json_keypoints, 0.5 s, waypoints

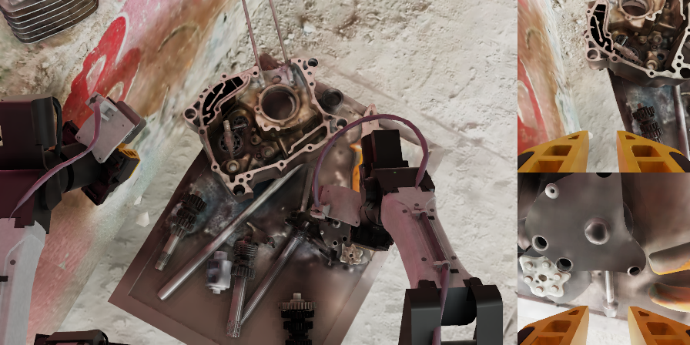R 272 -187 40, -1 0 -100, 99 -17 -1, 25. L 304 195 220, 51 -40 -76, -62 -79 0, 17. Camera 43 -28 1083, 28 3 -96, 11 -99 0
{"right": {"points": [272.9, -186.4, 159.7, 249.5, -183.0, 39.9, 293.8, -190.6, 39.5]}, "left": {"points": [242.6, 243.4, 311.0, 292.9, 180.8, 219.9, 315.8, 210.0, 220.0]}}

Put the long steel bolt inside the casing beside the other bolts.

{"right": {"points": [270.9, -186.8, 128.2, 246.3, -183.8, 8.7, 290.1, -189.5, 7.8]}, "left": {"points": [242.6, 243.4, 311.0, 292.6, 180.4, 219.9, 316.1, 210.3, 220.0]}}
